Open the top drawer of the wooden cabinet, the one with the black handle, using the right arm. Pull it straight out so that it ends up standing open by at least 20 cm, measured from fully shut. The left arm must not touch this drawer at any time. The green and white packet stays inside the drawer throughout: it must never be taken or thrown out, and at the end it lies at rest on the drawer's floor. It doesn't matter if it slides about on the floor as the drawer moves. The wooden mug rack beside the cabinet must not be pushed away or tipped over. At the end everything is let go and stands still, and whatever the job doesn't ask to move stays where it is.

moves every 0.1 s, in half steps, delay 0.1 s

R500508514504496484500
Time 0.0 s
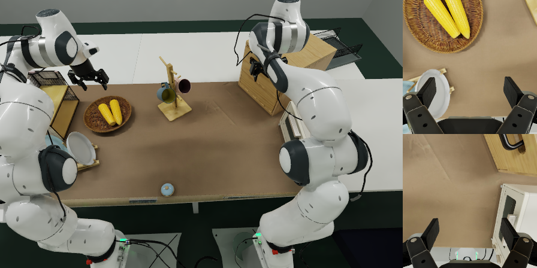C556 R577671436504600503599495511088e586630318 L390677426503600504600497502087e395631307

R501516528511492470500
R499526550515490456500
R493536564519488450500
R491542572519488448500
R493546574521488448500
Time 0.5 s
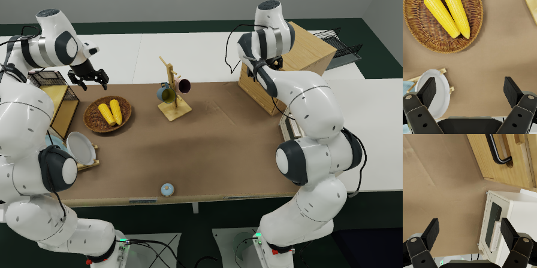C556 R577675444527595512594471516088e583632321 L390677426503600504600497502087e395631307

R497544576521490448500
R497542574521490448500
R497538574521488450490
R497538574521488450490
R497536572521488450485
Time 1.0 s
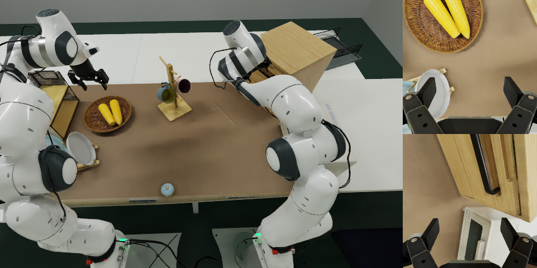C556 R576682456553581523580443518083e578635326 L390677426503600504600497502087e395631307

R499534572521488450494
R499530568521488450489
R501526562519488454494
R503520550517490464495
R503514542515490466494
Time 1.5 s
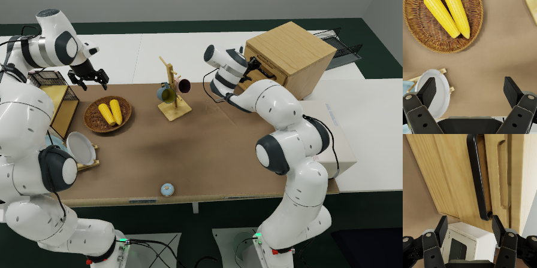C556 R575689468573559535557419516067e573640333 L390677426503600504600497502087e395631307

R505506534515490468494
R505502530515490470494
R504502522512492478500
R504502520513492474495
R504502518515490470495
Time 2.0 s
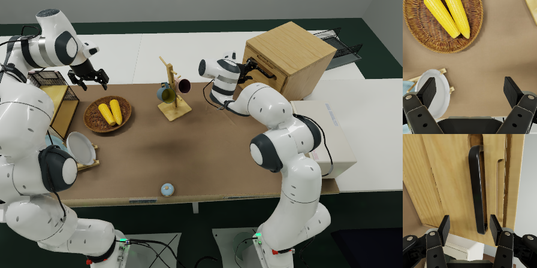C556 R576691474581542542540409513061e569643336 L390677426503600504600497502087e395631307

R504502518515490468495
R502504514517488462500
R502502512517488456500
R502500506519486452500
R502498500521488450500
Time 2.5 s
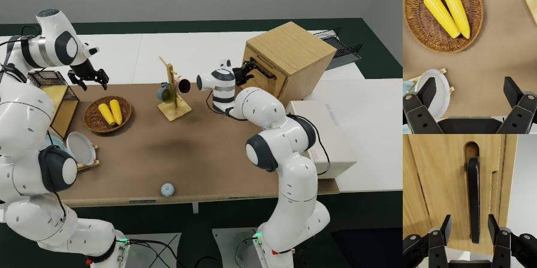C556 R577692478584516551515401507056e566645338 L390677426503600504600497502087e395631307

R502494494517492464500
R500492490510496478500
R500488490506498488500
R502482490506500494500
R502484490506500496500
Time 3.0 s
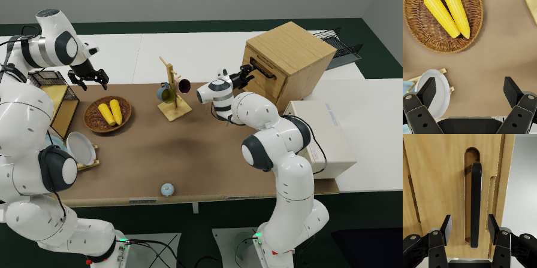C556 R576693479584502555501400502056e564647339 L390677426503600504600497502087e395631307

R502486488504500496500
R502486488504500496500
R502486488504500496500
R502486488504500496500
R502486488504500496500
R502486488504500496500
R502490488
R502492490
R502494492
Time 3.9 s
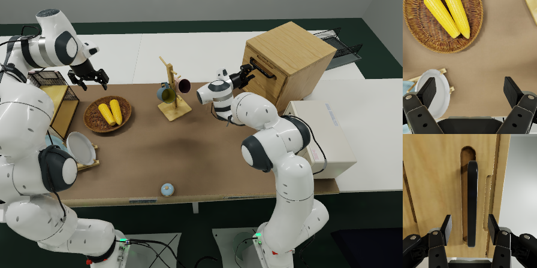C556 R576692478584500555499400501056e564647338 L390677426503600504600497502087e395631307

R502496494
R502496494
R502498496
R502498496
R500498496
R500498496
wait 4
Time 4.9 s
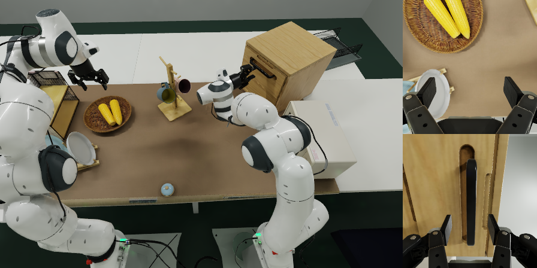C556 R577692477584499555499400500056e564646338 L390677426503600504600497502087e395631307

hold
hold
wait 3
R512500510
R524500518
R535500527
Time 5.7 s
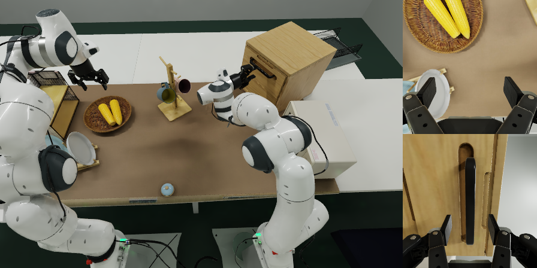C556 R578691477584499555499400500056e564646338 L390677426503600504600497502087e395631307

R541504533
R537508537
R531510539
R519512536498496504460
R511512534500496504460
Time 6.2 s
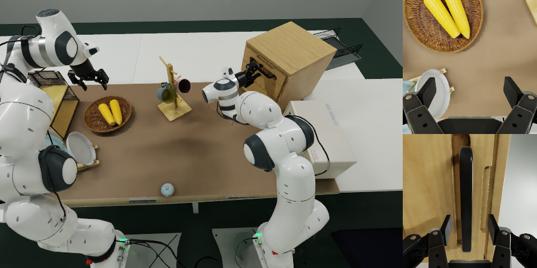C556 R584690479585498553498400500055e566646338 L390677426503600504600497502087e395631307

R503510530500496504460
R499510530500496504461
R497510528498496502475
R497502528500496502483
R490502518500496502483
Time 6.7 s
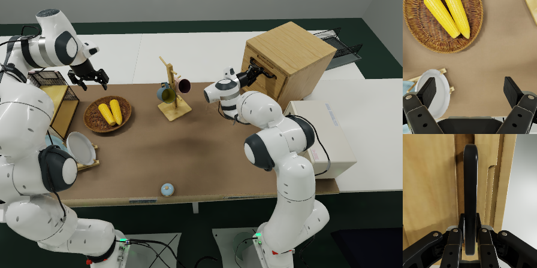C556 R586691479584498554498400500017e566646338 L390677426503600504600497502087e395631307

R482502508500496502483
R460502489
R439502469
R415500454
R399500444
R403500446
R405500448
R407500450
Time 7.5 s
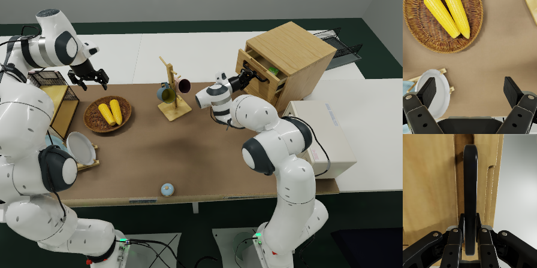C556 R574692472584497554497400499017e563644335 L390677426503600504600497502087e395631307

R417500456
R413500454
R411500452
R415500456
R413500454
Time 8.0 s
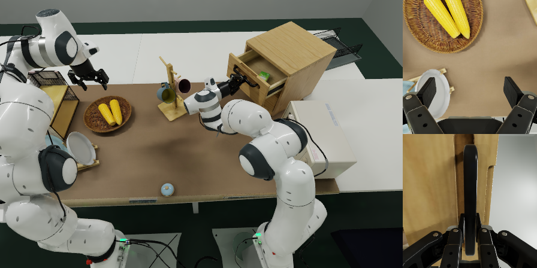C556 R560692463584497554497400499017e559644331 L390677426503600504600497502087e395631307

R411500452
R417500456
R421500460496498506490
R431500467496500506490
R443500473496500506490
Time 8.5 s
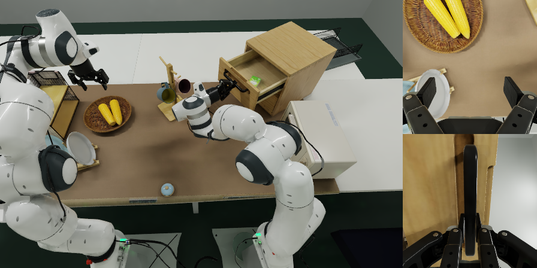C556 R547692454583497555497400498017e556644329 L390677426503600504600497502087e395631307

R450500479496502506490
R462500487496502504490
R466500489496502504490
R470500491496502504490
R470500491496504504490
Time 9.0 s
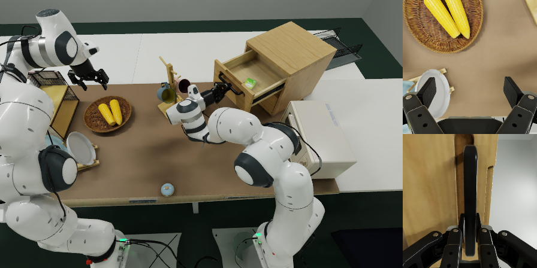C556 R541692450583497556497400498017e554644327 L390677426503600504600497502087e395631307

R468500491496504504490
R466500489496504504490
R468498491496504504540
R472498493498504504540
R476498496498504504540
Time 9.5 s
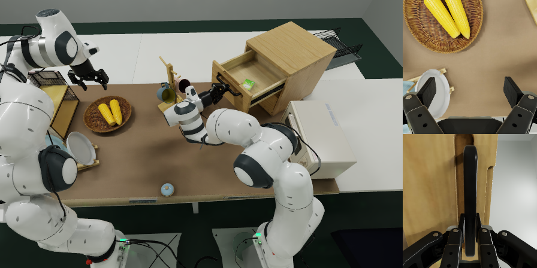C556 R538691448582497557497400498022e553644326 L390677426503600504600497502087e395631307

R482504500496504504540
R490508504494504504540
R494510506494506504537
R496510506494506504525
R496512506494506504514
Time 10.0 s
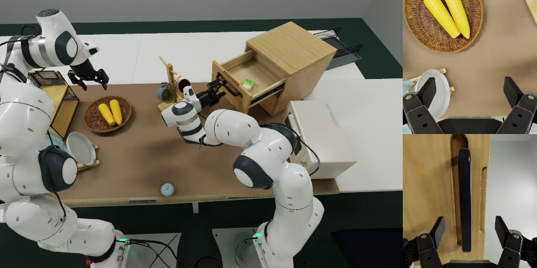C556 R536690447582496557497400497086e553644326 L390677426503600504600497502087e395631307

R496512506494506504500
R496514506494506504500
R494514506494506504500
R494514506494504504500
R494514506494504504500
R494514506494504504500
R494514506494504504500
R474514493494504504500
R458514483494504504500
R458510481494504502500
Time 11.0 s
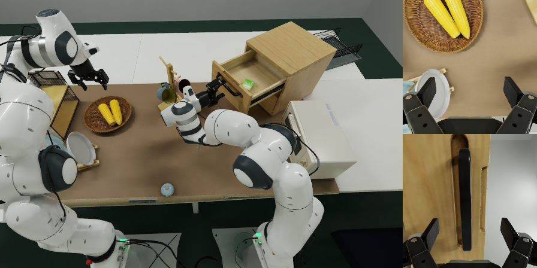C556 R535690446582497557499400498088e553644326 L390677426503600504600497502087e395631307

R458508479494504500500
R462508481496504500500
R466508485496504500500
R470508487496504500500
R476508490496504500500
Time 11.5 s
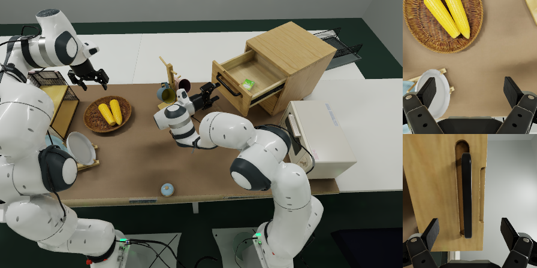C556 R528691442582498557499400498088e550645325 L390677426503600504600497502087e395631307

R480506492496504500500
R480506492496504500500
R480506492494504500500
R480506492494504500500
R484508496494504500500
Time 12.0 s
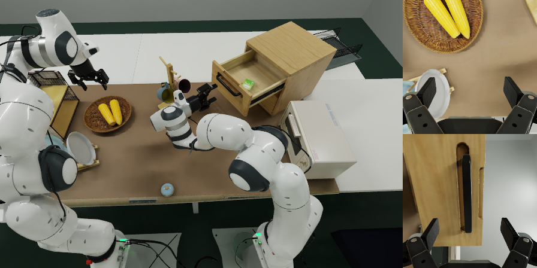C556 R525691440582498557499400498088e549646325 L390677426503600504600497502087e395631307

R490508498496504500500
R494508502496504500500
R496508502496504500500
R496506502496504500500
R496506502496504500500
R496506502496504500500
R496508502496504500500
R496508502496504500500
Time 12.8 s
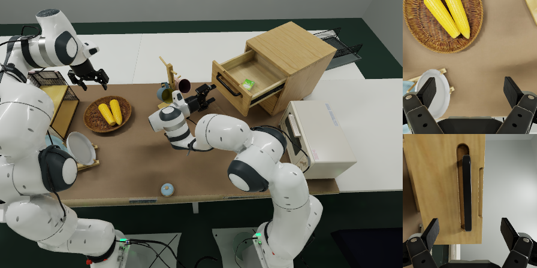C556 R524691439583498556500400498088e548646325 L390677426503600504600497502087e395631307

R496506502
R496506502
R498504500
hold
hold
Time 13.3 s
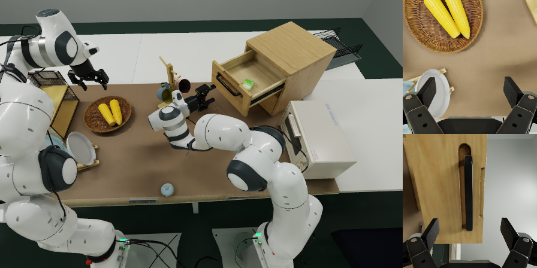C556 R524691440583499556499400499088e547647326 L390677426503600504600497502087e395631307

hold
hold
hold
hold
hold
hold
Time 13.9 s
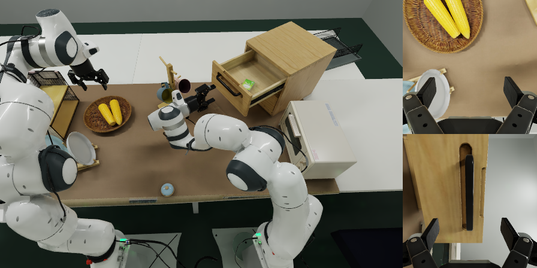C556 R523691439583499555499400500088e547647326 L390677426503600504600497502087e395631307

hold
hold
hold
hold
hold
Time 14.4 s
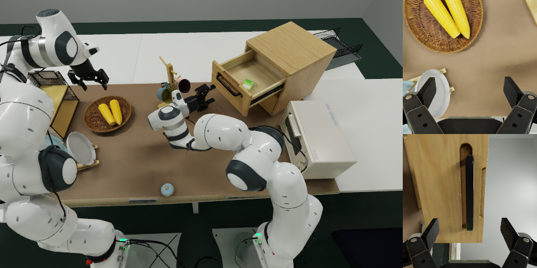C556 R523692440583499555499400500088e547647326 L390677426503600504600497502087e395631307

done
